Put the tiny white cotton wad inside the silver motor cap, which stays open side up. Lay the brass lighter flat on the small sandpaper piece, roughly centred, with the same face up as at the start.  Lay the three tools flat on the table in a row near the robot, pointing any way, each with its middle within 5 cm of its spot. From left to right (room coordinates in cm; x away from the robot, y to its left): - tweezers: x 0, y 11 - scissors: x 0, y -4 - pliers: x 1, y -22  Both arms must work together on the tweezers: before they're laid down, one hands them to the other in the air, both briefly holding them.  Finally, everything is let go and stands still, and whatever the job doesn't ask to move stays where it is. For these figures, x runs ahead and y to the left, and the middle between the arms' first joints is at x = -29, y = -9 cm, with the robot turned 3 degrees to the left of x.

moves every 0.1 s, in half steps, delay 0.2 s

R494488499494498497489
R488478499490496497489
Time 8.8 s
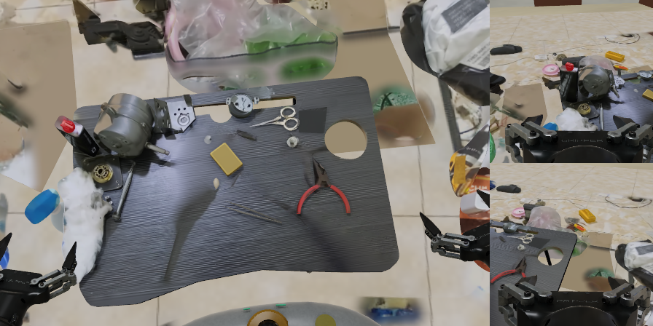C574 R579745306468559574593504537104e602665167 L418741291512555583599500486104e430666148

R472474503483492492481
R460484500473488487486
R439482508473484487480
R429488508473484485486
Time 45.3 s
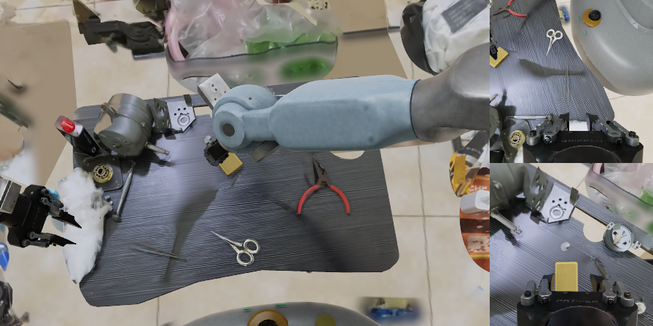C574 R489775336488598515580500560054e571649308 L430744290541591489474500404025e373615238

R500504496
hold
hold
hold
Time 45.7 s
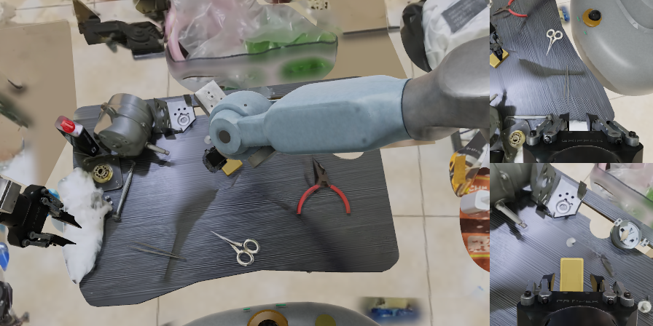C574 R488776333489598514578500562054e568648309 L430744290541591489474500404025e373615238

hold
R500512498
R498524498
R500524498
R502516500
R502508502
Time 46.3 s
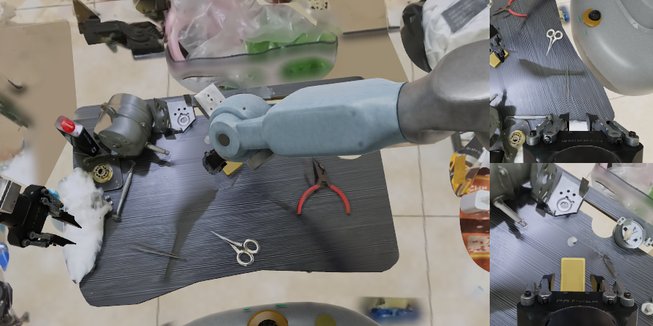C574 R488779333489598514578500562054e567649309 L430744290541591489474500404025e373615238

hold
R498500500498500500472
R498500500498500500472
R498498502500500500481
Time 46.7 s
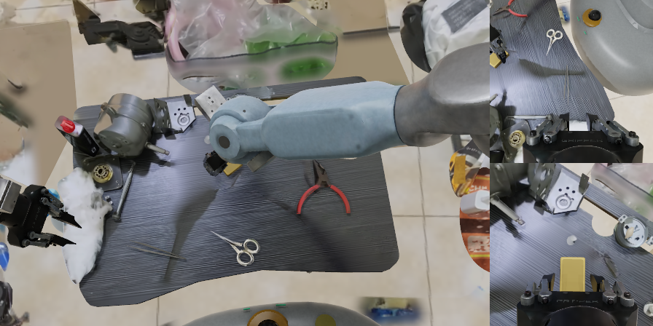C574 R488781333489598514578500562054e566650308 L430744290541591489474500404025e373615238

R500498502500500500490
R500490500500500500490
R498480500500500500490e501478508
R498464502e507468513
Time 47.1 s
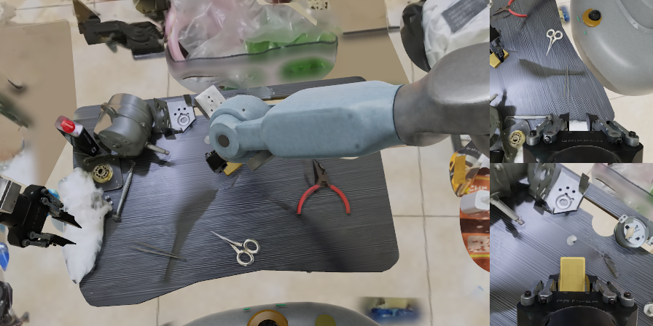C574 R488781333489599513578500562038e566650308 L430744290541591489474500404025e373615238

R500450504
R500452500
R496458498
R496478498
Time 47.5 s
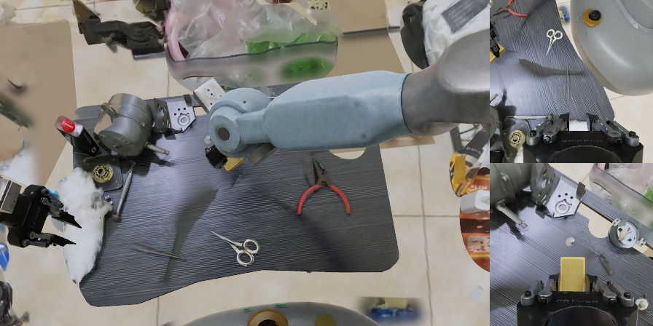C574 R489773333490599514579500562038e567645310 L430744290541591489474500404025e373615238

R498492500
hold
hold
R510498503
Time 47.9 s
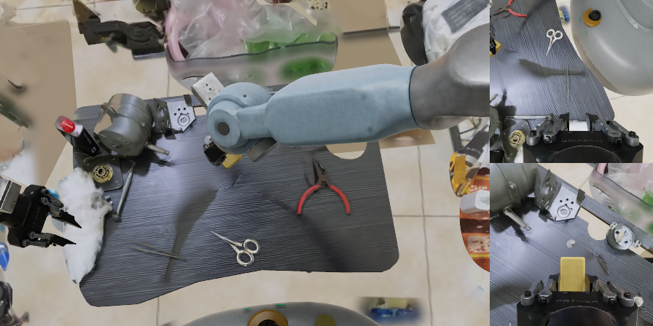C574 R488770333489598514578500562038e569642311 L430744290541591489474500404025e373615238

R519498508500502502490
R542500522500508500490
R560500528500510500490
R542500522500508500490
R542500520500506500490
